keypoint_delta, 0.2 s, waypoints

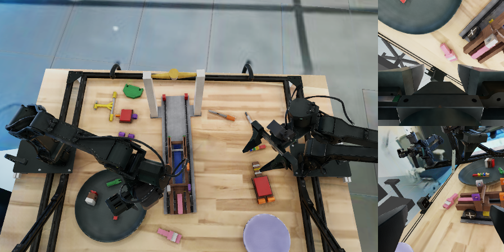R 210 799 246, -81 20 -54, -44 39 81, 79. L -116 861 132, 13 92 -38, 79 14 60, 53. Camera 1037, 2 92 40, 100 -2 0

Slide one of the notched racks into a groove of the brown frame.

R500500500502498497498502504 L499503481492502508506504509
